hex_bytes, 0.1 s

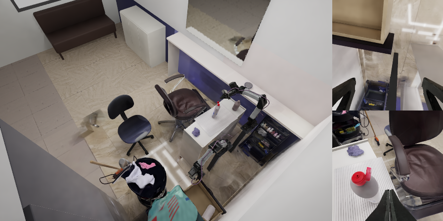R 618 1585 1276, -82 54 -17, -24 -5 97, 0. L 328 1893 529, 18 98 -3, -67 14 73, 89. Camera 2139, 0 82 57, 100 0 0

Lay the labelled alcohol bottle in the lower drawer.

8028007FC800800800FFF6EC8DC7997F878080B000
